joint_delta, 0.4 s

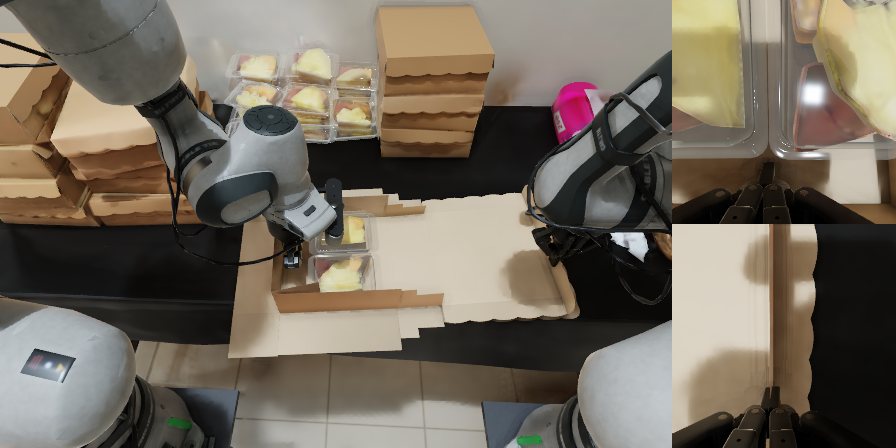R joints 10 1 -20 -167 -4 166 -11, 322 -366 51, -3 -2 -100, 9 -100 1, 3. L joints -8 15 -16 -156 30 170 31, 328 116 18, 1 1 -100, -100 -8 -1, 0. Camera -101 -5 724, 59 5 -81, 5 -100 -3

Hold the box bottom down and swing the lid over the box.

R485311507475402357593497 L502511502501501508502500
